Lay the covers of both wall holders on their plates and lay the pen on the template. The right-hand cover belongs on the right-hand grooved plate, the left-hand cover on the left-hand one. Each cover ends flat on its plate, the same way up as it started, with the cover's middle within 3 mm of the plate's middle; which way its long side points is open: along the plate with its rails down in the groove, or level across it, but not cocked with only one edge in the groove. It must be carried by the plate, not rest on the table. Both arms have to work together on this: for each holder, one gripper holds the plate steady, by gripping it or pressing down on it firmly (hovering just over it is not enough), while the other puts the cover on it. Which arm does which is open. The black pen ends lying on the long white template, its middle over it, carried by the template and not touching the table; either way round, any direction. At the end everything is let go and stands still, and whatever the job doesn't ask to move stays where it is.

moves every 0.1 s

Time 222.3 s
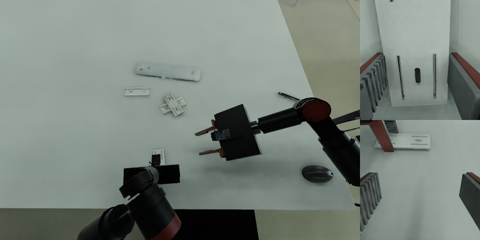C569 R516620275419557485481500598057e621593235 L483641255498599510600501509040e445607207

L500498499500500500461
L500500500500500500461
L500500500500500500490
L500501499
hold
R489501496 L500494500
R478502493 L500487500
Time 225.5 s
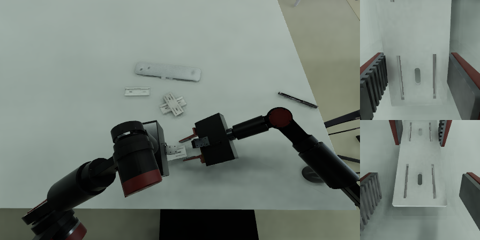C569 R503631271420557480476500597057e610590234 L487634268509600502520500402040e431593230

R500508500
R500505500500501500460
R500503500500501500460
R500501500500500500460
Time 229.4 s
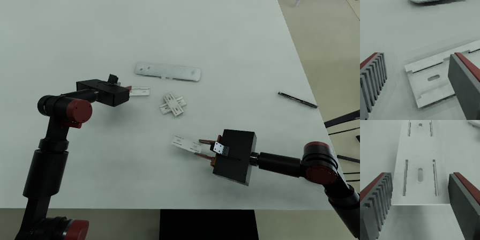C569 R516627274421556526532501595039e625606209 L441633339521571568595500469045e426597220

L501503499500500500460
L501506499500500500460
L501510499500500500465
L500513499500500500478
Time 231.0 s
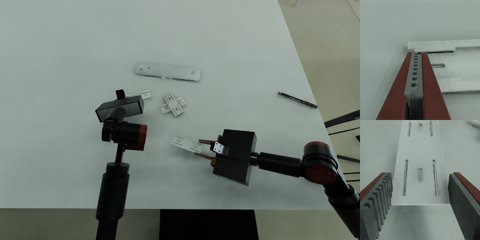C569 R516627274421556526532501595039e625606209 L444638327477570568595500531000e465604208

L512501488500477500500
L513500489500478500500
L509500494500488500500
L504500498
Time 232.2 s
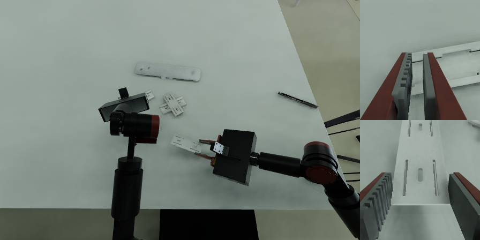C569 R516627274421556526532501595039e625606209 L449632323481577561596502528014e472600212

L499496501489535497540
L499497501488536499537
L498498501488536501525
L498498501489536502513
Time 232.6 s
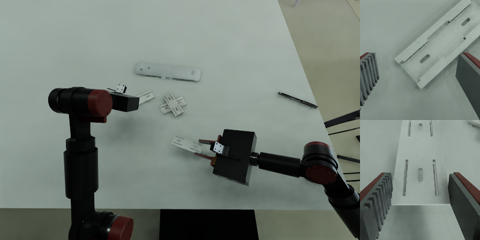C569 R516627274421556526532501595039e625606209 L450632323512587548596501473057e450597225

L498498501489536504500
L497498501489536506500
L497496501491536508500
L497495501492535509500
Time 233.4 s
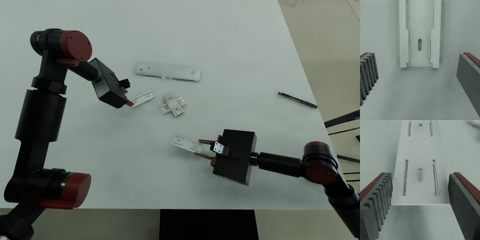C569 R516627274421556526532501595039e625606209 L449632323522597514551501414057e432578245

L500510499
L499507500
L500503500
hold
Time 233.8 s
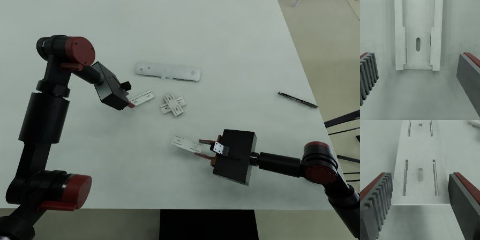C569 R516627274421556526532501595039e625606209 L449634323522597514552501414057e432579244

hold
hold
L500503501499501500500
L501506502499502500500
L501510501
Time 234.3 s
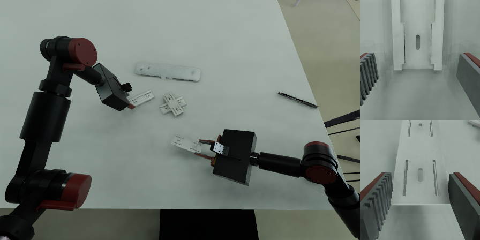C569 R516627274421556526532501595039e625606209 L448636323522597513551500414057e432578245

L501513500
L500510500
L500508499
L501505500500500500460
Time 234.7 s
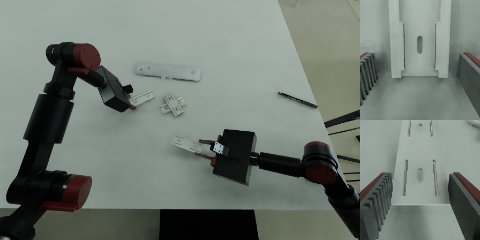C569 R516627274421556526532501595039e625606209 L449640323522597513551500414053e433579244

L500504500500500500460
L500502500500500500460
L500500500500500500461
L500500500500500500461
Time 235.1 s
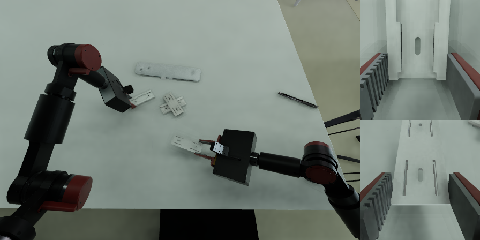C569 R516627274421556526532501595039e625606209 L449640324522597513550500414040e433579244

L500500500500500500461
L500494499
L500488500
L502488490500497500490
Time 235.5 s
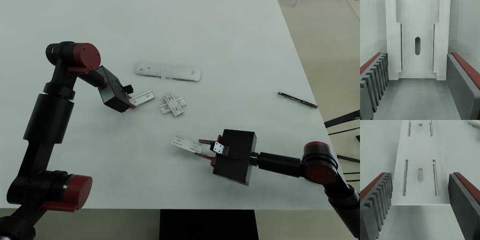C569 R516627274421556526532501595039e625606209 L449638323522597513551500414040e433581242

L504490479500493500490
L513494455500486500490
L520497437500480500490
R500494500 L530503431499480500490
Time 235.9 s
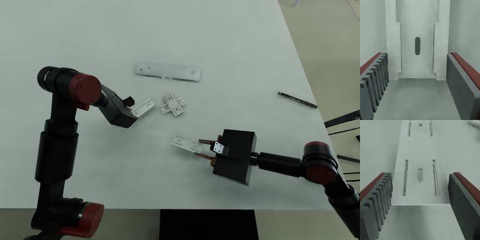C569 R516626274421556526532501595039e624606209 L456635303518597519570501429040e438594228

R500487500 L537503436500481500490
R491493504 L545503441500483499490
R481502507 L549504444500484499490
R459509514 L537506460500489500490
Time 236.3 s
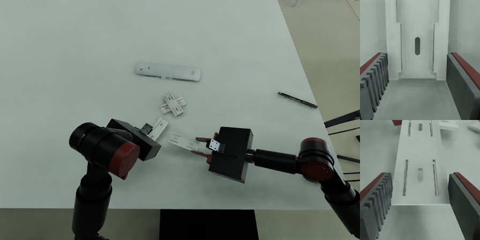C569 R511626276422557526533501595039e620604212 L474636280513596523585501448040e452606210

R441513521 L523507475500493500490
R451508516 L510508489500496500490
R469504509 L504510496
R486508505 L500508500
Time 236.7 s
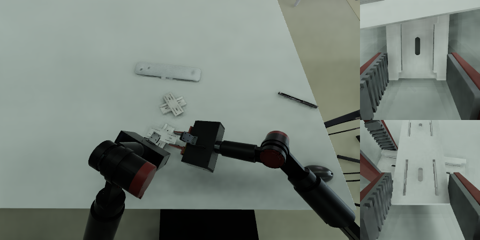C569 R494630282422557526532501595039e607598218 L479639276513596524588500452040e456607203

R496512501 L499505500
R500510500
R500506500
R500503500
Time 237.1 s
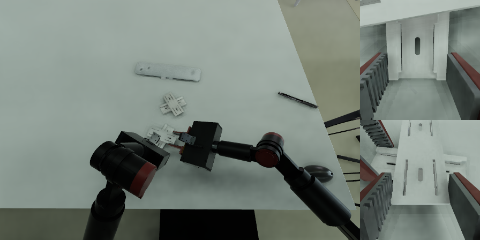C569 R493633282422557526532500595039e606598218 L479640276512596524588500452040e456608203

hold
hold
hold
R500503499
R501506498
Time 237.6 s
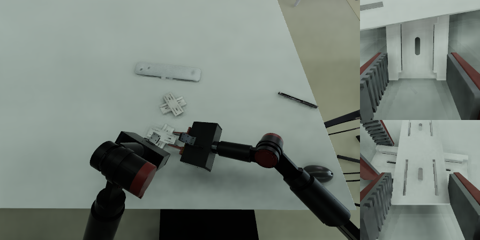C569 R493634282422556526532500595039e606598218 L479640276512596524588500452040e456608203

R501507497
R500506498
R500505499
R500504499
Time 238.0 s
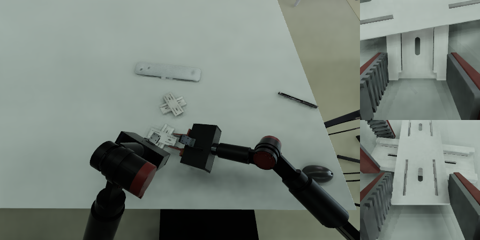C569 R493636281422556526532500595039e607599217 L479640276512596524588500452040e456608203

R500502499
hold
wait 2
R500500500500501500519
R500500500500501500519
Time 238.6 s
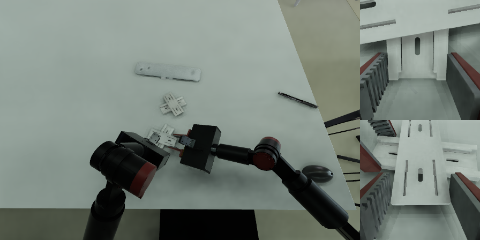C569 R493637281422556526533501595047e607599216 L479640276512596524588500452040e456608203

R500500500500500500516
hold
hold
hold
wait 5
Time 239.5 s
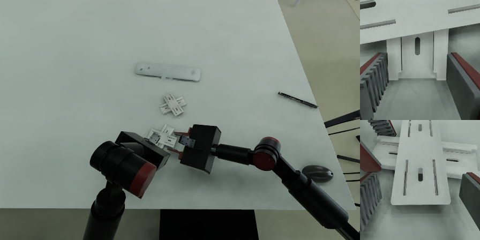C569 R493637281422556526533501595057e607599216 L479640276512596524588500452040e456608203

R500500500500500500460
R500500500500500500460
R500500500500500500460
R500500500500500500462
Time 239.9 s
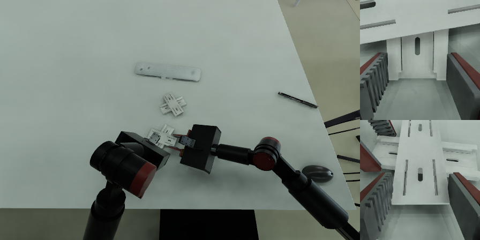C569 R493637281422556526533501595039e607599216 L479640276512596524588500452040e456608203

R500500500500500500462
R500500500500500500462
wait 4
R501500501
R502500501
hold
hold
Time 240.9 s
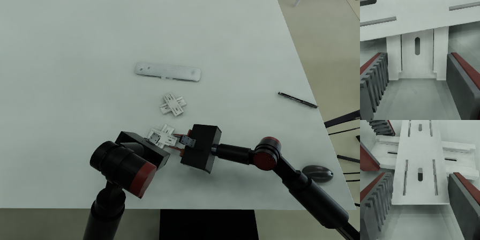C569 R493637281422556527533501594039e607599216 L479640276512596524588500452040e456608203

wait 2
R500500501500500500519
R500500501500500500519
R500500500500500500516
hold
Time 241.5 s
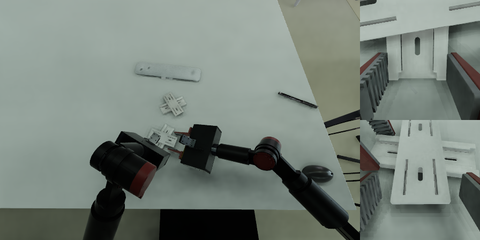C569 R493637281422556527533501594057e607599216 L479640276512596524588500452040e456608203

hold
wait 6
R500494500
R500487500
R510484503500500499500
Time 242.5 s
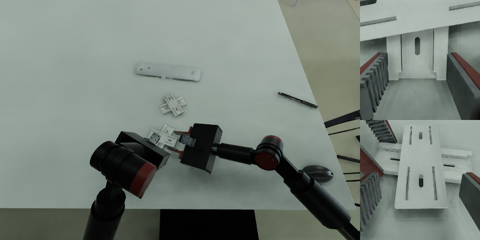C569 R494633281422556526533501594057e608599217 L479640276512596524588500452040e456608203

R520485507500500498500
R542491514499501495482 L500496500
R559495519498501493482 L500493500
R566496523498502493489 L500491500
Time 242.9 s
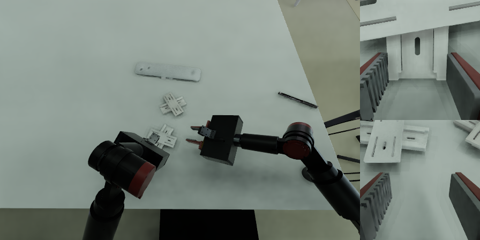C569 R513630288427563526534500594041e617600221 L478639276512597523588501452040e456607204

R565493522498502493500 L499489502
R566491522497501493500 L497489506500502500490
R566489522497501494500 L495490510
R566489522498502493500 L490492517500504500490
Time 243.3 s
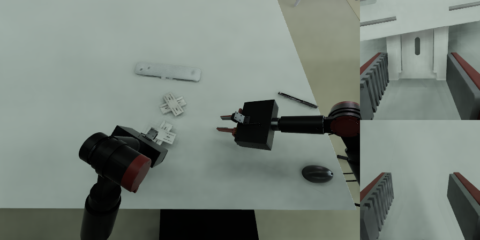C569 R540626297434571525536500593039e631598228 L477634279513596523586500450040e455606209

R565489522498502493500 L487495522500506500490
R565488522498501493500 L485497525500506500490
R566488522497501493500 L485499525500506500490
R565488522497502494500 L485499525500506500490
